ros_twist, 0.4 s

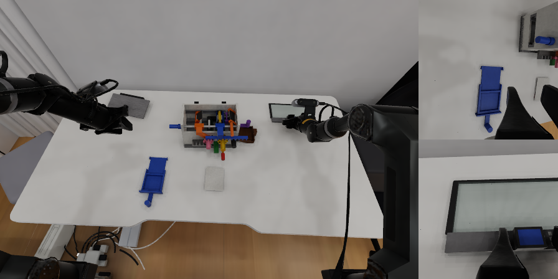R 565 -340 20, 77 -2 -64, -3 -100 0, 52. L 365 256 206, 28 -36 -89, 7 -92 39, 31. Camera 22 -2 684, 54 2 -84, 3 -100 0

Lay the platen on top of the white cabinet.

right_twist: {linear: {x: 0.000, y: 0.000, z: 0.001}, angular: {x: 0.00, y: 0.00, z: 0.00}}
right_gripper: {position: 0.048}
left_twist: {linear: {x: 0.000, y: 0.000, z: 0.000}, angular: {x: 0.00, y: 0.00, z: 0.00}}
left_gripper: {position: 0.030}
